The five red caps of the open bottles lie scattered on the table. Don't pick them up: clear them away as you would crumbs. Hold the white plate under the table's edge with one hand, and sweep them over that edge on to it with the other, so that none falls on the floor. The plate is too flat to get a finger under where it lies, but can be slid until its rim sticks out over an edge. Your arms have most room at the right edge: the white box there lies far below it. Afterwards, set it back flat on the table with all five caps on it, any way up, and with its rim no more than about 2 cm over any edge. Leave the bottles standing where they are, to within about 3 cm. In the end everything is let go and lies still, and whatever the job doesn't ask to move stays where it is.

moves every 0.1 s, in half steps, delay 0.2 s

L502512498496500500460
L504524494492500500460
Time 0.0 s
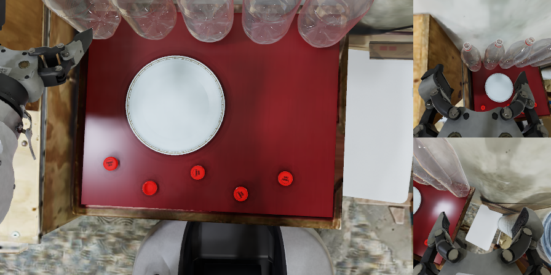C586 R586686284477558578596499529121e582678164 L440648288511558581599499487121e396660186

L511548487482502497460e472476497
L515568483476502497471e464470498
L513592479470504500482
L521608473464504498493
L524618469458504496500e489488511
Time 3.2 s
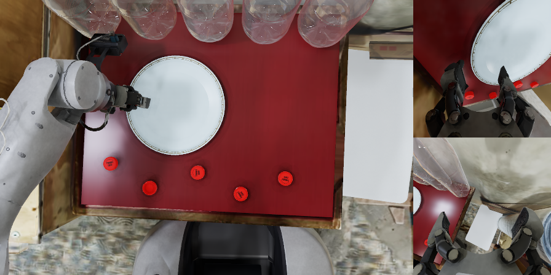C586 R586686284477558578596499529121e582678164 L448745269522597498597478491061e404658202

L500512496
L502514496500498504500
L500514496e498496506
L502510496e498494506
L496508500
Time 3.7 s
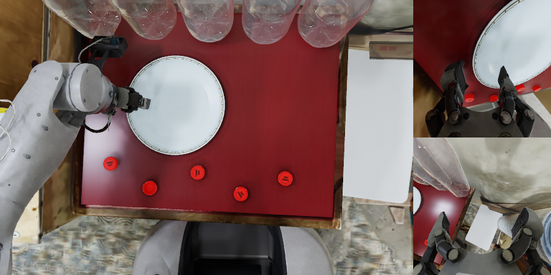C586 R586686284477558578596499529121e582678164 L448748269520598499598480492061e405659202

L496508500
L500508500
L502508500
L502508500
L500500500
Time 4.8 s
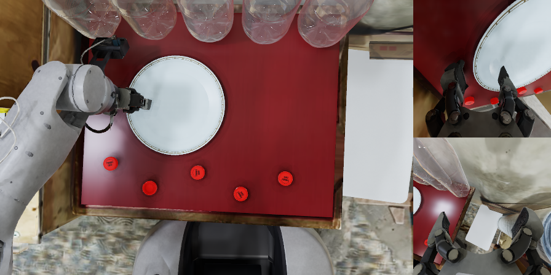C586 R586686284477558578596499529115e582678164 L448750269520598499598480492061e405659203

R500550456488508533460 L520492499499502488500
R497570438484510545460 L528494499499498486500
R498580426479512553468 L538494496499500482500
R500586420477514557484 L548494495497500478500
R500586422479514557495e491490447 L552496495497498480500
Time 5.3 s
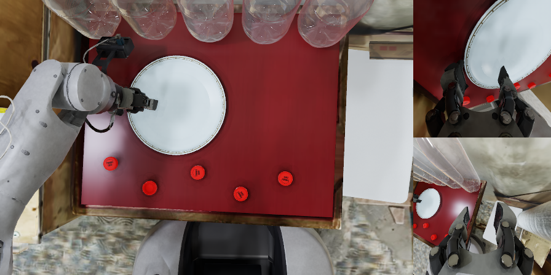C586 R584696274464556574593529523043e578679157 L453748268529596497595471490061e405659203

R500580428479512551500e501488452 L562498495499498488500
R501574434480510543500 L570498494
R503558448484508535500 L579498492
R500548456488508529500 L581498490
R502532470493506520500e515490479 L575498492
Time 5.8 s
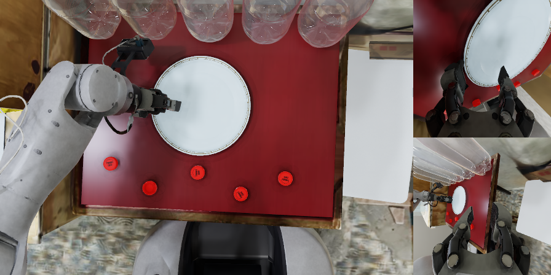C586 R583714257447548570571570507033e575677147 L467747267539592496592461492061e410662203

R501524478493504514500e521488479 L572498494
R501514486496500506500 L560498495
R498508494 L552498495
L534500498
L526498497
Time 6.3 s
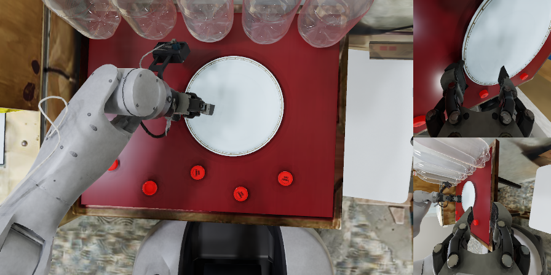C586 R583720251443544570561579501033e577675143 L483747265540592496591460492061e417664204

Re512494493 L514500499
Re512494493 L508500498
hold
hold
hold
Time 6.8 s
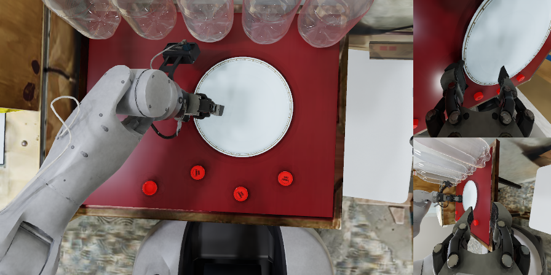C586 R583720251443543570561579501033e578675143 L487747265540592496591460491061e420665205

hold
R500506494498502506500 L510500505506502498500
R501514486495502510500 L518498509510502499500
R499532472491504520500 L532498508514500499500
R500542462488506529500 L544498510516500497500
R501556448486508539500e516494495 L564500499510502497500
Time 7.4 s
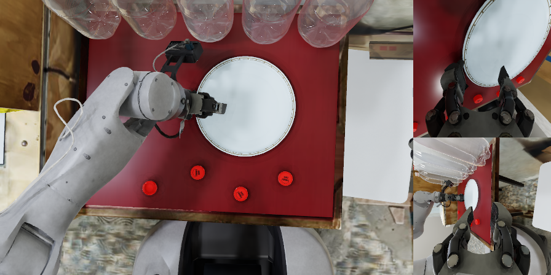C586 R583722250441542569556583498033e579674143 L489747267540592501591461489061e421665205

R499564442484510545500e524492497 L575500490
R491570447482508541500 L583498486
R484564461484508535500 L581498490
R477552481493504522500 L581498490
R473548489498502508500e511502515 L581500490
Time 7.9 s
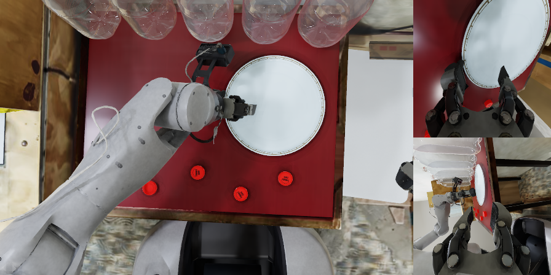C586 R581735238434528570524596484033e581674143 L506747266541591507591460486061e429667205

R468544498e511500513 L581498490
R464546496 L579498490
R472534501 L567500491
R478522505 L554500493
R488510505 L536500496
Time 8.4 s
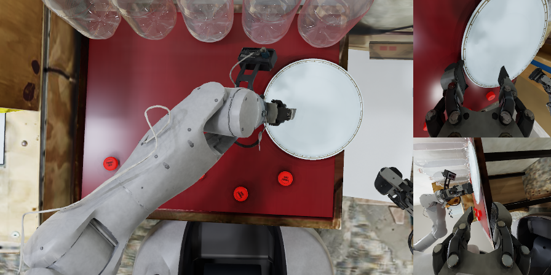C586 R575747235434526570518597481033e582675147 L525747264541591507591460486061e443667207

R494502504 L528500497
L512502501
Re510498501
Re510498501
hold
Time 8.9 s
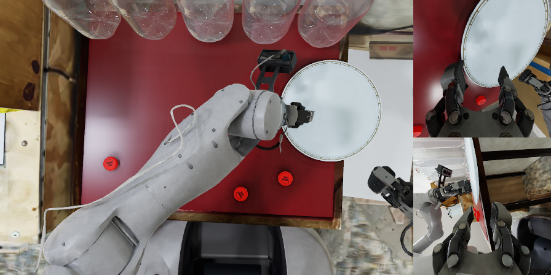C586 R573749236434525570517597481033e581676149 L533747263541591506591460486061e450665208

hold
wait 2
Le485488523
Le472472545
L492502504e471462557
L490502503e479456557
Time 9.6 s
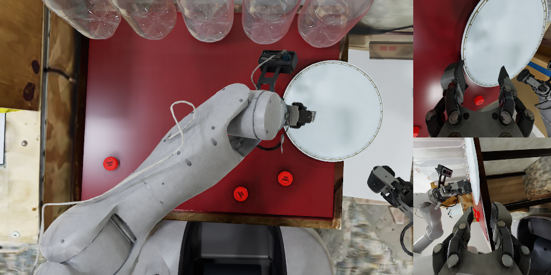C586 R572749236433525570517597482033e582676149 L534747262543590506590458488061e449663211

L490502503e487450555
L490502505e495446554
L490502505e503444548
L490502505e512442545
L494502504e522440541
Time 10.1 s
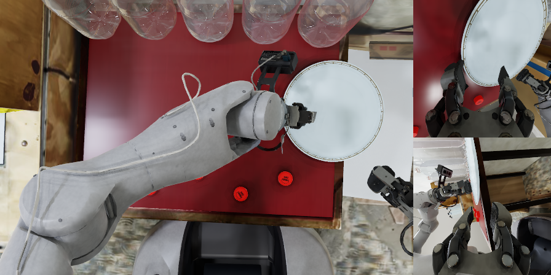C586 R572749236433525570517597482033e582676149 L534747262543590506590458488061e446652224

L494502504e530440536
L492502504e533446528
L490502505
L494502504
hold
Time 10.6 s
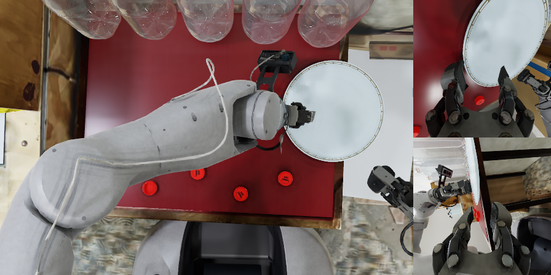C586 R572749236433525570518597482033e582676149 L533747263542591506590459487061e450639232

hold
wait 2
R495502514 L494488498500498498500
R488502529 L488474497502496496500
R480504545500498500494 L483464489508494492500
R473506553500498502494 L483460475511492491500
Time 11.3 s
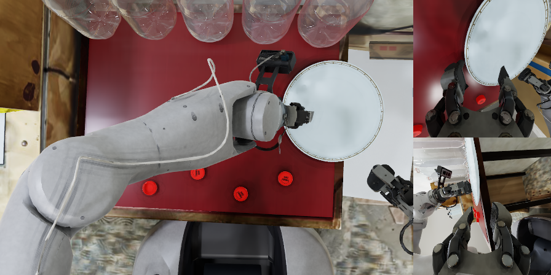C586 R572749237434526570518597482033e582676150 L532746262542591507590459487061e449637233

R469508548 L486476431513488487500
R466510542 L489488403517486481500
R468510532 L490500377513486481500
R475506527 L488500383513486483500
R485504513500500500473 L491502401511490487500
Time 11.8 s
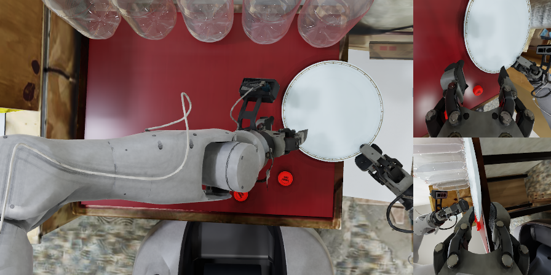C586 R566751248433525570518597482027e580678157 L529739250550583525586450490061e433638233

R494502504500500500473 L490504417507492488500
R498502500500500500485 L495502448504494492500
R498502500498500500495 L494504462502496496500
R498502498498500500495 L497500484
R498502498500500500495 L497500490
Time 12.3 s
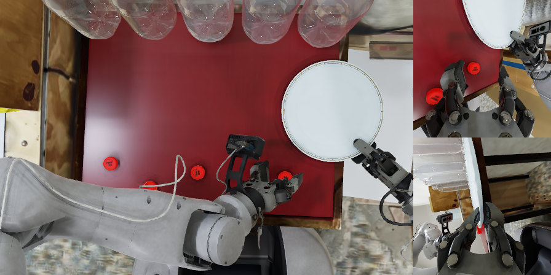C586 R563751250433525570517597482006e579679159 L527739231556574536581443492061e426648226

R498496498
R498490500
R500484500
R500482502
R502486504
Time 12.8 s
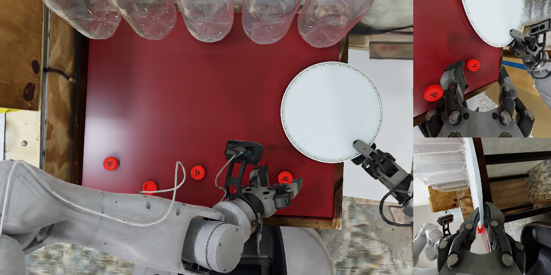C586 R563751250433526569518597481006e579679158 L527739230556574537581442492061e426649225

R500492504
R502496504
R502496504
R502496504
R502496504
R502496504
R502496504
R500496504
R500498504
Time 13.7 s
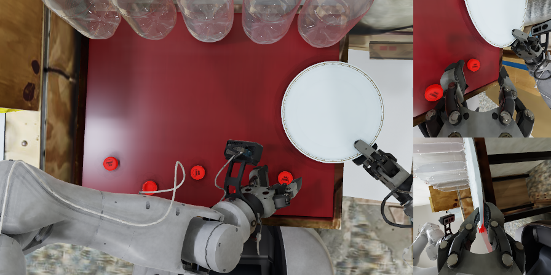C586 R563749250433526570518597482006e579678156 L526739230556574537581442492061e426649225

R500498502
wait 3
R506498494500504500495 L500508502500498498500
R513500489500508500495 L496514502500494496500
R527502475498518500495 L494520502500494496500
R536502466498524500495 L492522500500494498500
R547502452500530500495 L492522502500494498500
R553502447500534502495 L494520498498494498500
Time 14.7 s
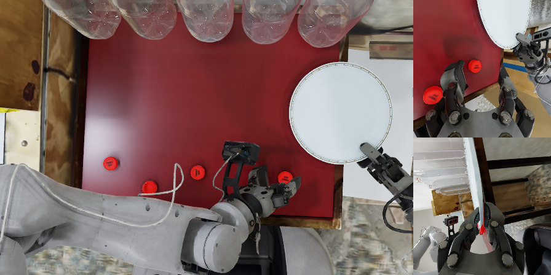C586 R567748248439525575516597480006e577678151 L526742230557572539580440495061e426651223

R555504443498536502495 L496512498
R555504443498536500495 L500504498
R553502445500536500495
R553502445500536500495
R545506452498532500495
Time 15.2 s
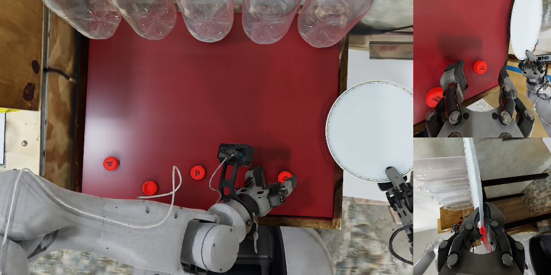C586 R581748235465525590509597477006e570674138 L525744230556572540580439498061e426653222

R536510458498528500495
R518530467500520500495
R503552472500514500495
R493570476498512502495
R491576480500512502495
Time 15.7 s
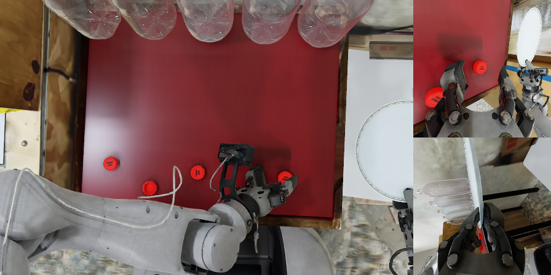C586 R590752225487525596504597475006e564673134 L525744230556572540579439498061e426653222

R487568483498510502495
R487554487498510502495e503520556
R468528490500498500495
R450512489500488500495
R437500489500482500495
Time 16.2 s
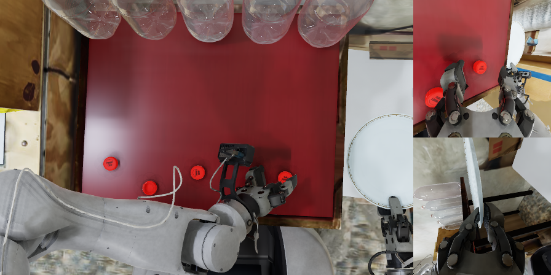C586 R587767220495525597501597475006e564677144 L525744230556572540579439498061e426653222

R431496484500482500495
R437496487500484500495
R445496487500486500495
R462496492500490500495
R470498494500492500495
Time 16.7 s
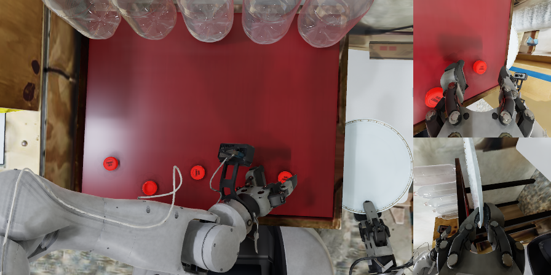C586 R573767217483525595504597475006e561677143 L525744230556572540579439498061e426653222

R484500497
R492500498
R496500498
hold
hold
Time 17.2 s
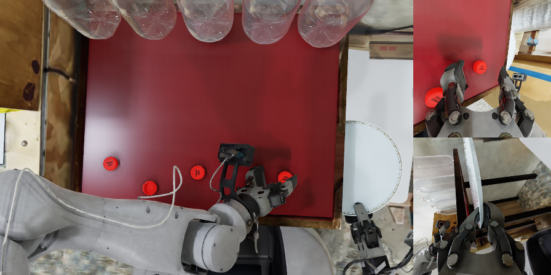C586 R568767216479525594505597475006e559676142 L525745230556572540579439498061e426653222

L500502500
L500506500
L500508500
L500510496
L500508496
L498508496
L500508498
L500500500
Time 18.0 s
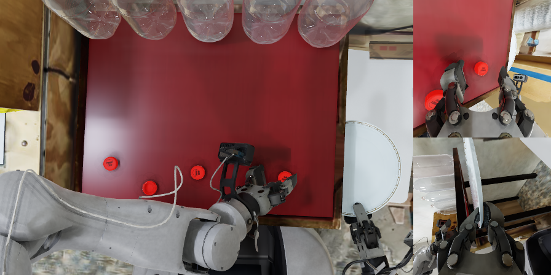C586 R568767216479526594505597475006e559676142 L525746231556572541579439498061e427654221

L500500500
hold
hold
hold
L504492500
